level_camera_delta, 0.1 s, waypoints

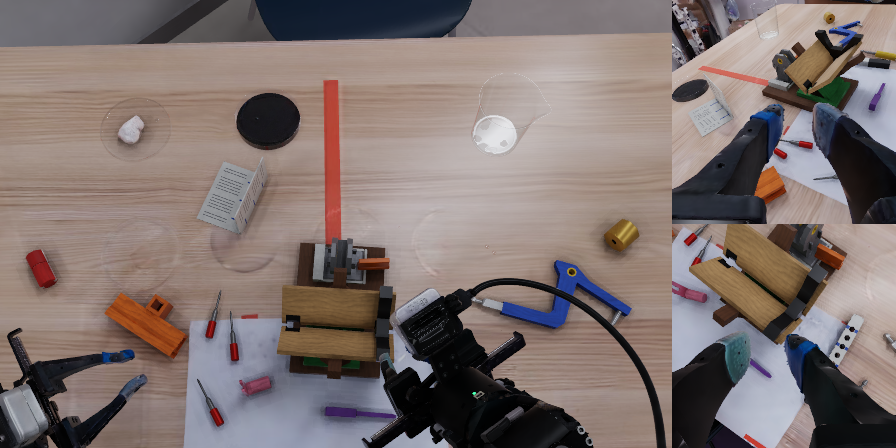R 61 664 104, -42 77 49, 83 10 55, 22. L -192 663 90, 86 11 51, 49 14 -86, 19. Camera 814, 0 94 33, 100 0 0

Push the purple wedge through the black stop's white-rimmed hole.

R506503491505481502499 L500500500501501501501
